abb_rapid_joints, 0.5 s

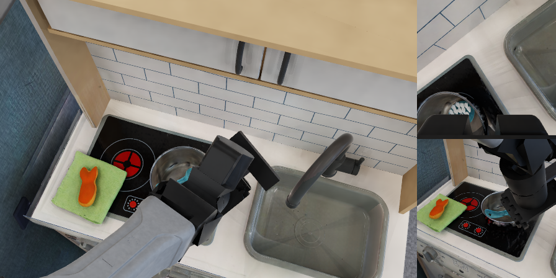R joints -19 100 59 -20 -6 19, 364 -88 102, 50 -5 -86, -52 -82 -25, 4. Camera 159 -163 823, 40 12 -91, 29 -96 0
MoveAbsJ [-18.6,99.8,59.2,-19.9,-6.3,18.7], vmax, fine, tool0;
g_MoveTo 4.2;

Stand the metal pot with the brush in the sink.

MoveAbsJ [-34.3,99.2,68.3,-34.1,-18.3,-3.1], vmax, fine, tool0;
g_MoveTo 0.0;
